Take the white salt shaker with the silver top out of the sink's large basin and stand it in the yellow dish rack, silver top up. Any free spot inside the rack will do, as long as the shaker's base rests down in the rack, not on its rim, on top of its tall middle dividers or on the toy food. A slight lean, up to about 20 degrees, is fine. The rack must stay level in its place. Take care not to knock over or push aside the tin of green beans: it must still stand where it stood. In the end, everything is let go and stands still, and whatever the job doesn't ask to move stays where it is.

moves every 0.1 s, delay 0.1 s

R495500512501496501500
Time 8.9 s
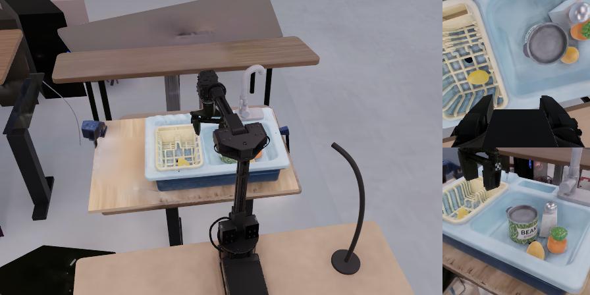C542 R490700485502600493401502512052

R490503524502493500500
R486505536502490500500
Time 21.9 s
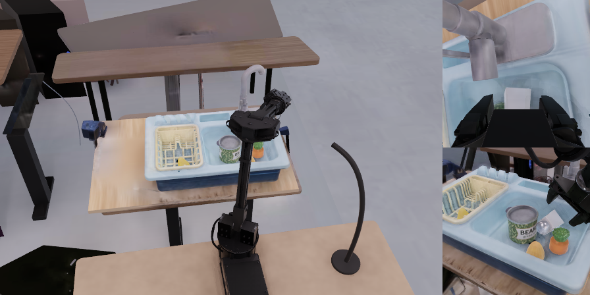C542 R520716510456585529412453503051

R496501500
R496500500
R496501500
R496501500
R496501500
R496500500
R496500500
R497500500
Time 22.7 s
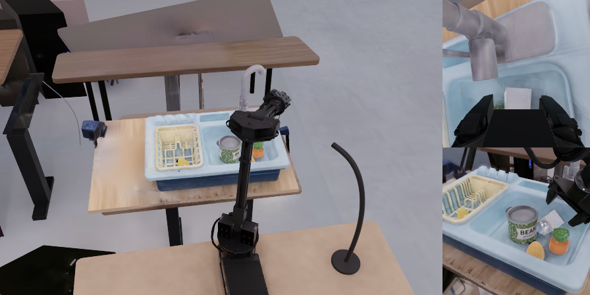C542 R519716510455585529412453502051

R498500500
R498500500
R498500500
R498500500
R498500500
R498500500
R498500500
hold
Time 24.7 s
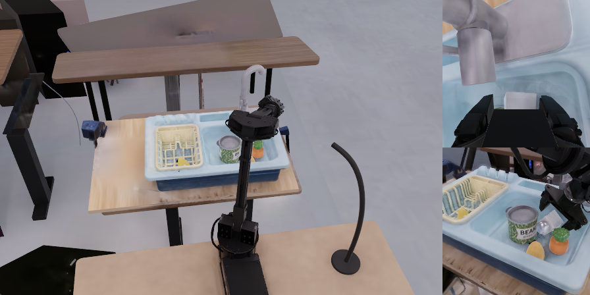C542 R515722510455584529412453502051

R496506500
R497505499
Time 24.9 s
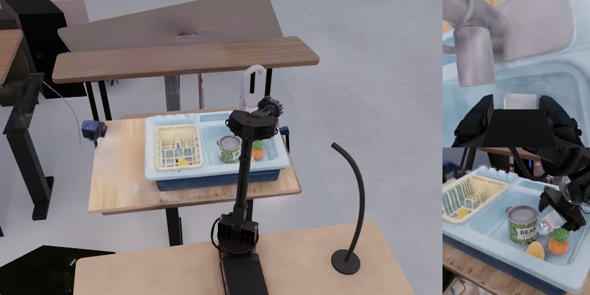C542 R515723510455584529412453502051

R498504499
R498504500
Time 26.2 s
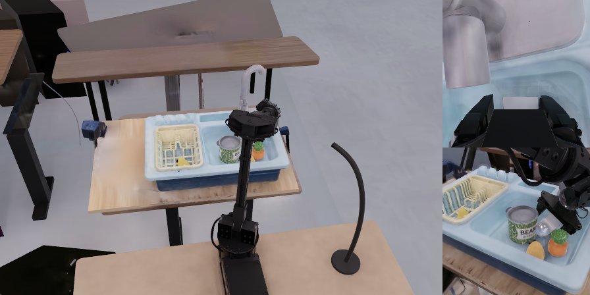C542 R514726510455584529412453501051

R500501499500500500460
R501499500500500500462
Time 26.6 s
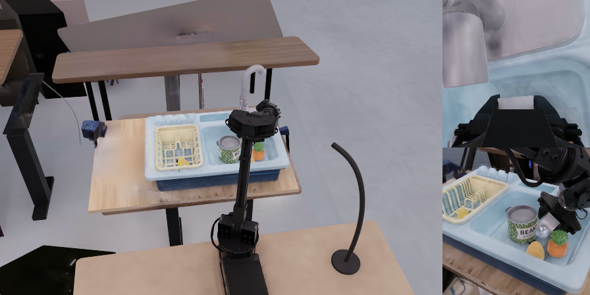C542 R514726510455584529412452502036

R501499501500500500465
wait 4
R502495499
R503491499
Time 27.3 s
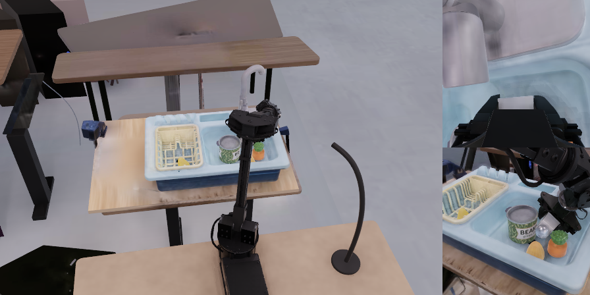C542 R514726509454584528412452502036

R505484499
R507478500
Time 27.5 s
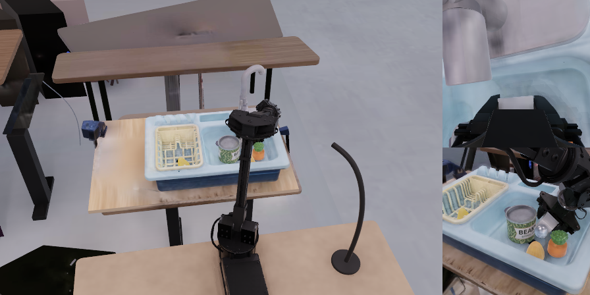C542 R513725509453584527413451501036

R509468499
R508460497
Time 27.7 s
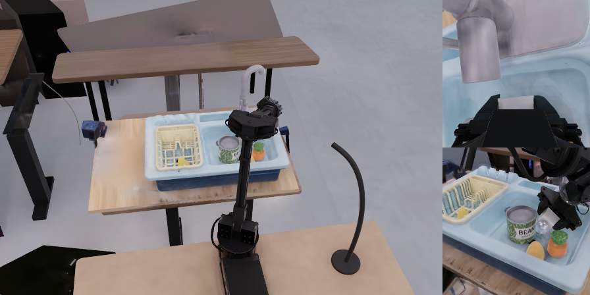C542 R514720509452584526413450501036

R502450493502501498490
R497442488502501498490
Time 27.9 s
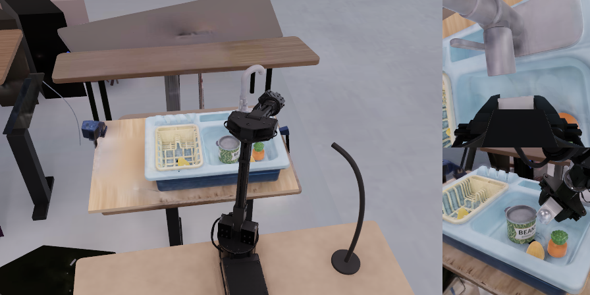C542 R514712507452584525413450502036

R485458486503501498490
R473476485504501498490
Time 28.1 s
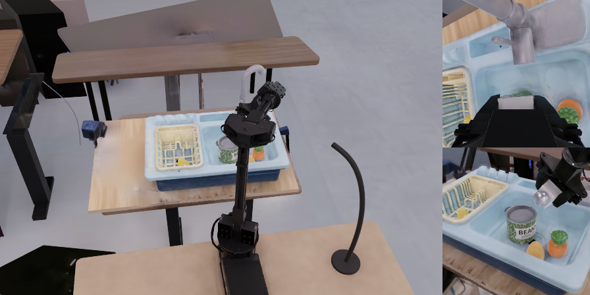C542 R513702505453584528413451502036

R466486483
R475491488
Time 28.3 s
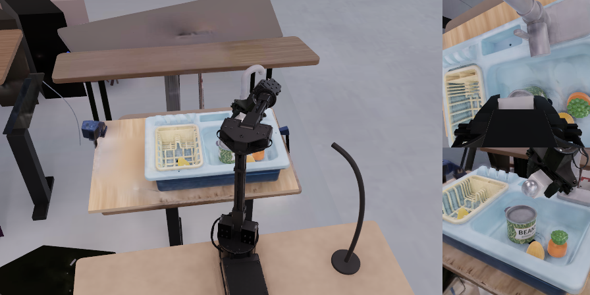C542 R507701502453584528413450503036

R476493489497496496490
R471498486491496494490
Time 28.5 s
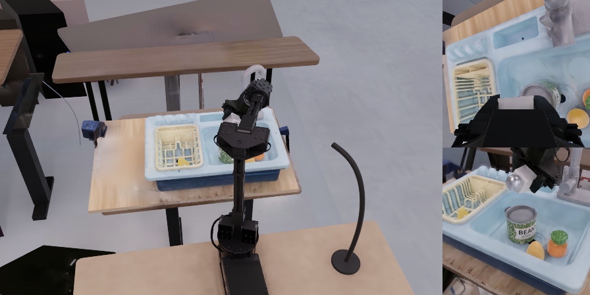C542 R503700500455585527412452504036

R463498483490494494490
R461496482490493495490
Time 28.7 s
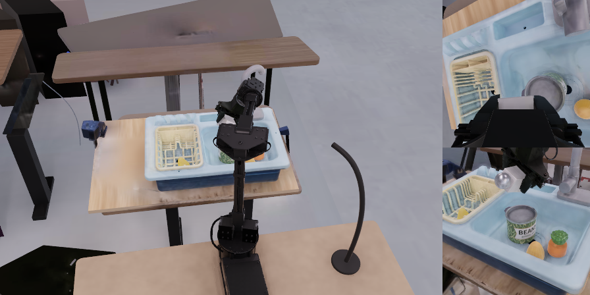C542 R497701497457589518411456506036

R462496482490493495490
R464496484491493494490
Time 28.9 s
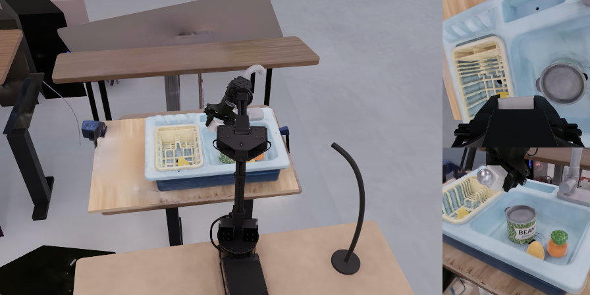C542 R490701493459591509409459506036

R463497483490493494490
R463498483490493494490
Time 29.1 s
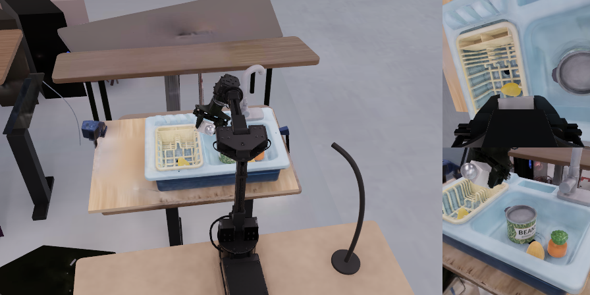C542 R483699490462593501408462506036

R464500484490493494490
R463501484489493494490
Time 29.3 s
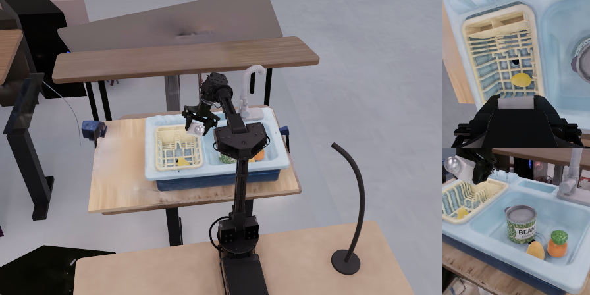C542 R476699487466594493406466505036

R464501483489493494490
R464501483489493494490
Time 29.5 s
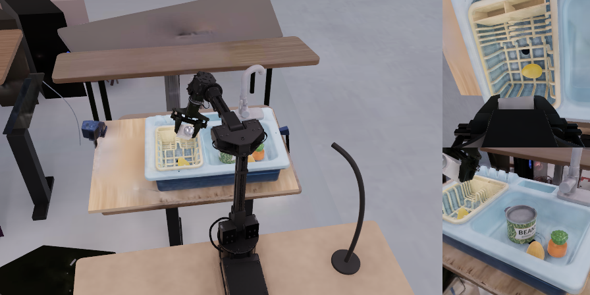C542 R470699484469594484405469505036

R464500483489494494490
R464501483489494493490
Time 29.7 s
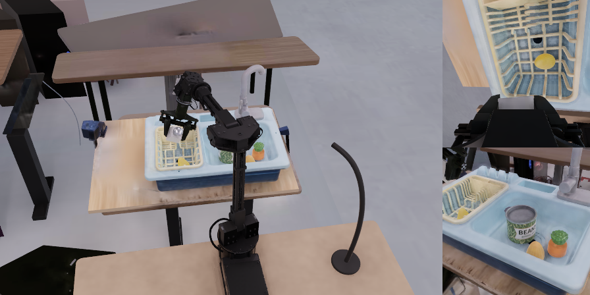C542 R463699481473593475404473504036

R465502483489494494490
R464502483489494494490
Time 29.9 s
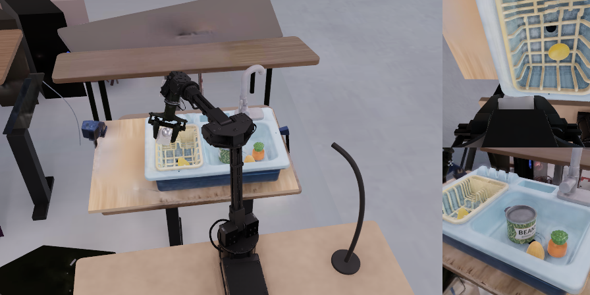C542 R457699478479592467402478502036

R464501483489494494490
R463501482488494495490
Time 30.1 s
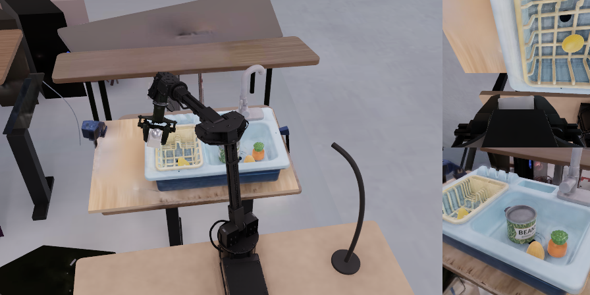C542 R450699475484590460402482500036

R464502482488494494490
R464503482488494494490
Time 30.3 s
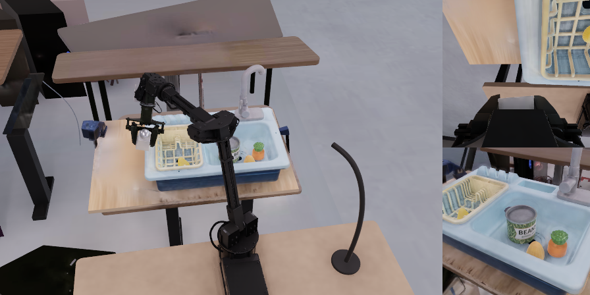C542 R444699472488587452401486499036

R464503482489494495490
R468513483488494494490
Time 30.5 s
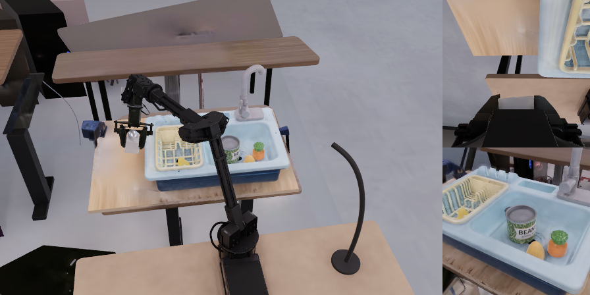C542 R437699469493583445401489496036

R471522483487494493490
R476525485488495493490
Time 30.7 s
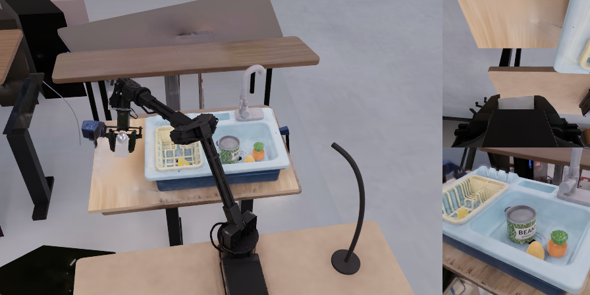C542 R431702466498578438401492493036

R486527490490496494490
R495526493492496495490
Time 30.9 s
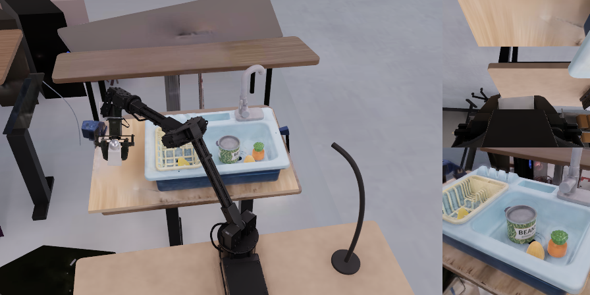C542 R428708464503574432401495490036

R499523497492497496490
R500517497493498497490
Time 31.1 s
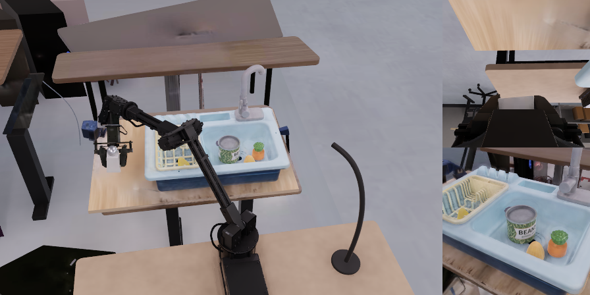C542 R428712463506570429401498490036

R500513498496498498490
R500509498
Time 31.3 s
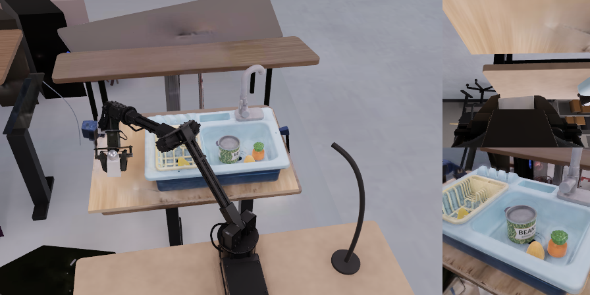C542 R428715463508568427401499489036

R500508499499500500490
R500508499
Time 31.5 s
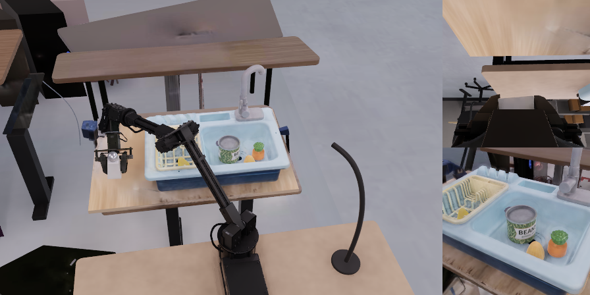C542 R428716463508567426401499488036

R500508499499499500490
R500508500
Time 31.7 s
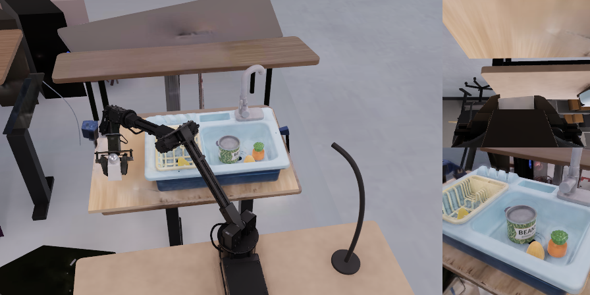C542 R428718463509567426401499488036

R500508500
R500507500
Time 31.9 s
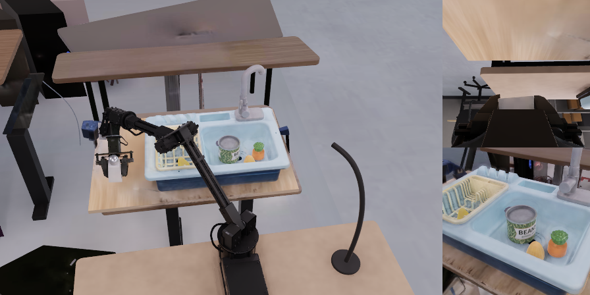C542 R428719463509566426401499487036

R500504500
hold
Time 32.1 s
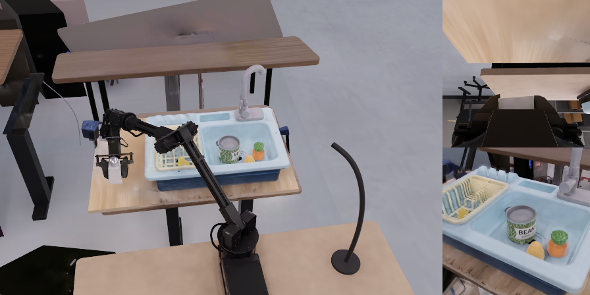C542 R428720463509566425401499487036

hold
hold
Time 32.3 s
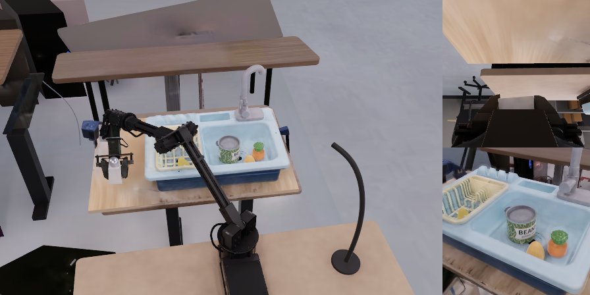C542 R428720463509566425401499487036

R500513500499500498490
R500523500498500496490
R501519499497500496490
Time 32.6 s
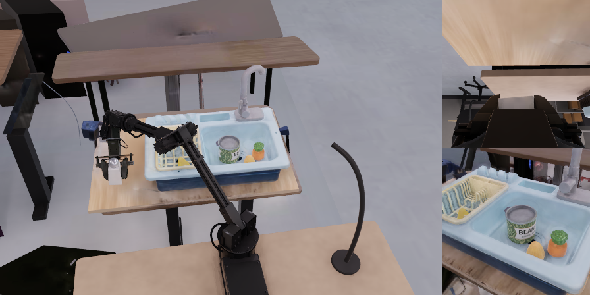C542 R427724463510565424401500488036

R501516499497500497490
R500516500
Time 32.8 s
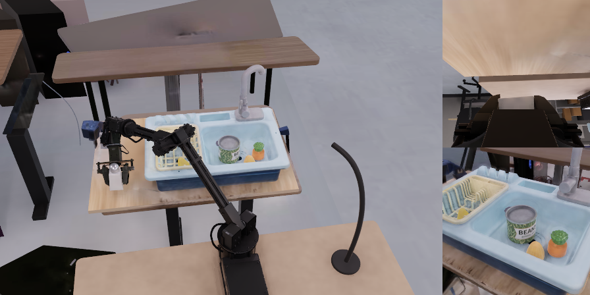C542 R428727462511563423401502488036

R500515500499500498490
R501513500
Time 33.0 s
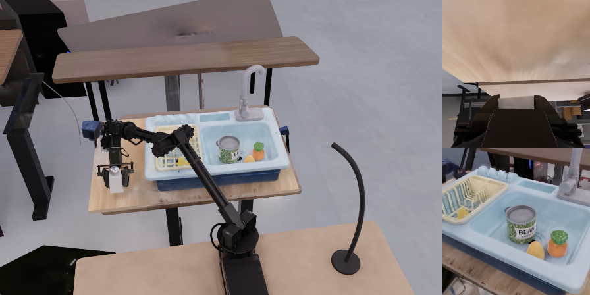C542 R427730462511562422401503488036

R501511500
R500508501
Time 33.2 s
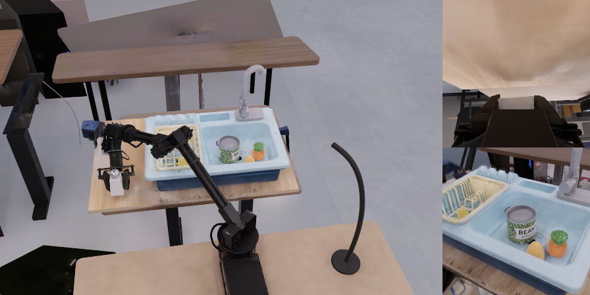C542 R427732462512562422401503488035

R501506501
R501506501
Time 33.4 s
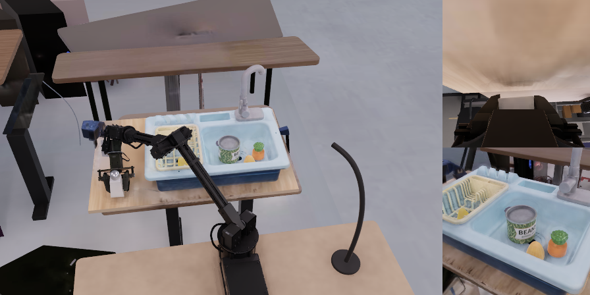C542 R427733462512561422401503488035

R501507501
R501506501
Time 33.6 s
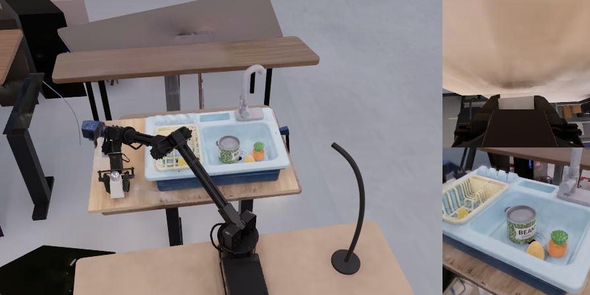C542 R427734462512562422401503488035

R501505501
R501506501
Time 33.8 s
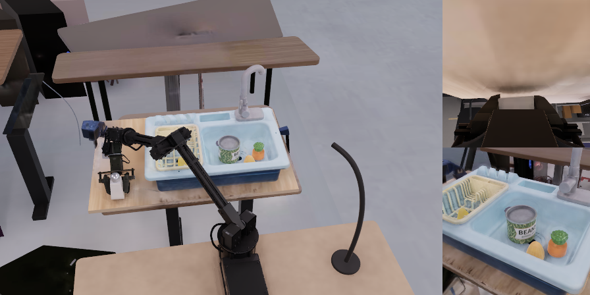C542 R427735462512561422401503488035

R501504501
R501502501
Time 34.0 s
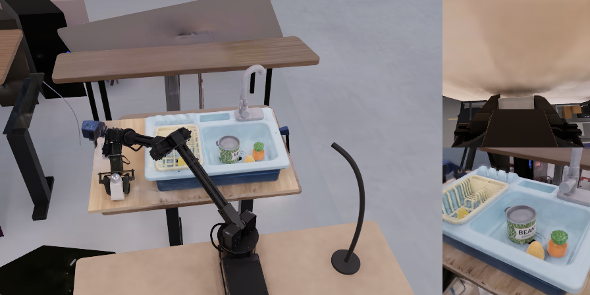C542 R427736462512561422401503488035

R502501501
hold
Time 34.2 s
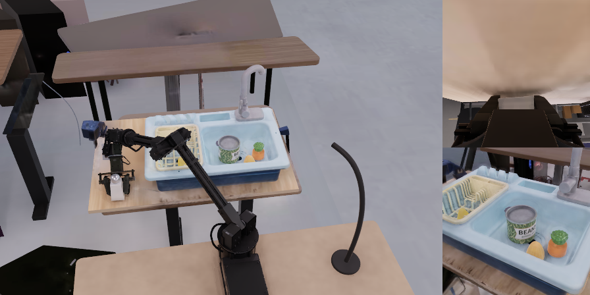C542 R427736462512561422401503488035

R501502501500500499517
R501503501500500499517
R501503501500500500515
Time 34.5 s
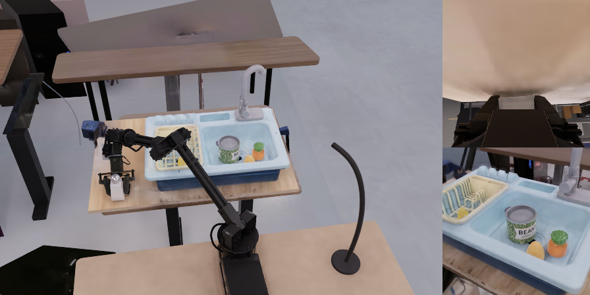C542 R427736462512561422401503488049

R501503500
R500493504504500500500
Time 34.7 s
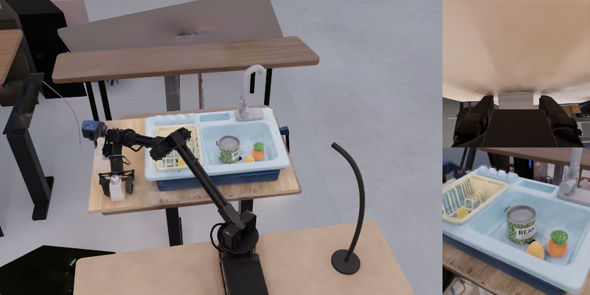C542 R427736462512561422401503487051

R499483507507500500500
R499480508518500502500
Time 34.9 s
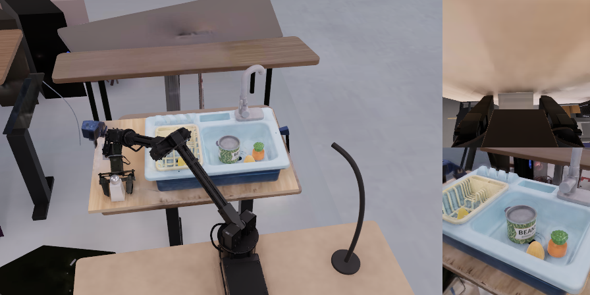C542 R428735463513562423401504487051

R499479507528499505500
R498474503532499507500
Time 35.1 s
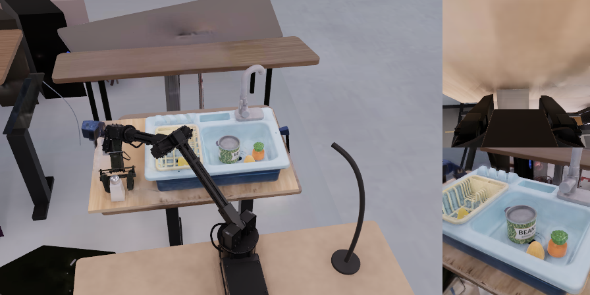C542 R428733466510576436401504488051

R497473497531498507500
R497473494531498507500
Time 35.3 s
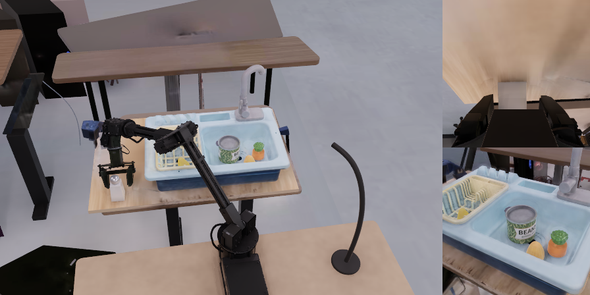C542 R427730466508589454401502488051

R498474492531498507500
R498475491531498507500
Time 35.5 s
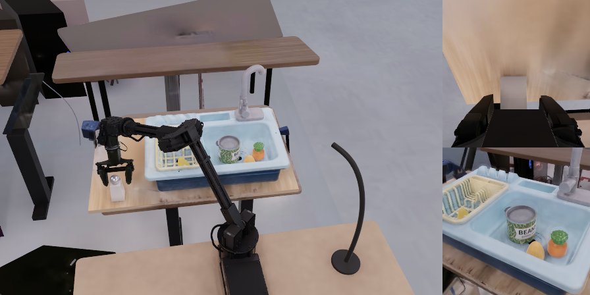C542 R427727466505597475401502488051

R498475490530497507500
R498482492517497505500
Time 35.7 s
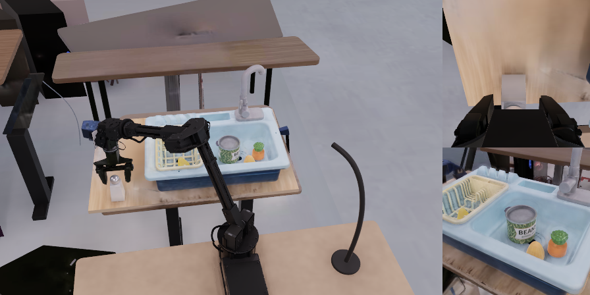C542 R427723465502600496401501488051

R498488493505498503500
R499495499
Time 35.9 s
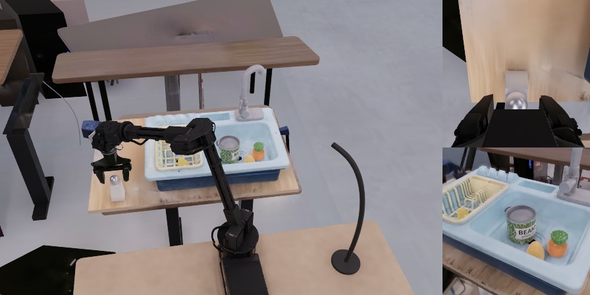C542 R427721463500600500401500485051

R500497501
R500497501
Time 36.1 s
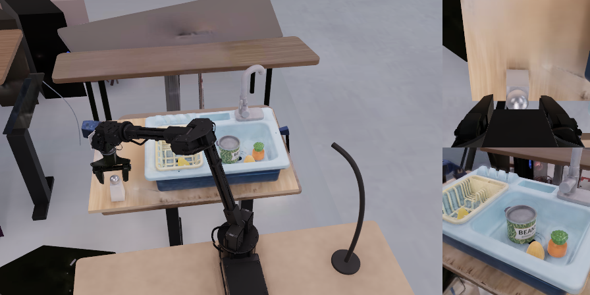C542 R427721462500600500401499485051

R500497501
R500497501
R501497502
R501497502
R501498501
R500498501
R500498501
R500498500
R500505501501501500493
R500513503501501500493
R500515503
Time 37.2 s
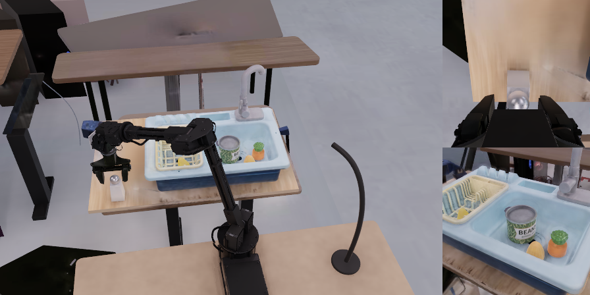C542 R426722463498600501401498485045

R501513502
R501513501
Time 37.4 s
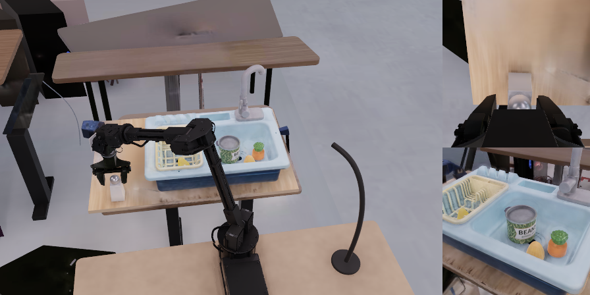C542 R426725463498600501401498485045

R501510501
R501506501
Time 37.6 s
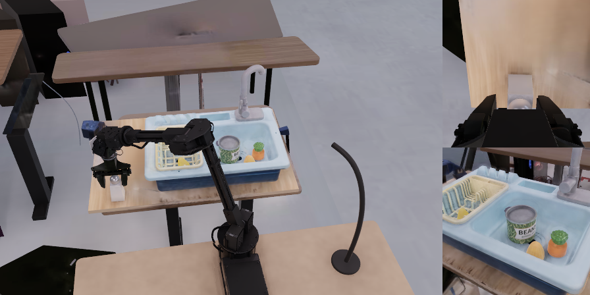C542 R426726463498600501401498485045

R501503502
R501502502
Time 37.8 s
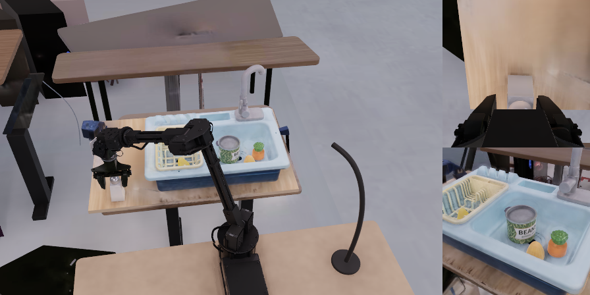C542 R426727463498600501401498485045

R501502502
R501501502
R501502502
R501502502
R501501502
R501501502
R501501502
R501501502
R501501502
hold
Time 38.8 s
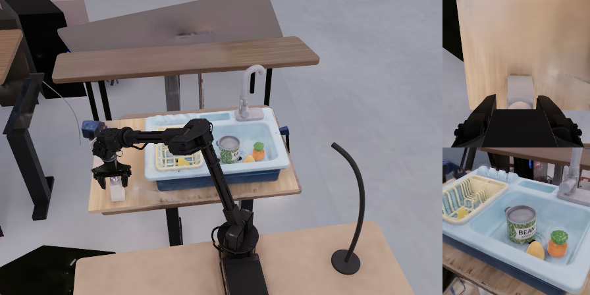C542 R426727463498600501401499485045

hold
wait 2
R500500500500501500460
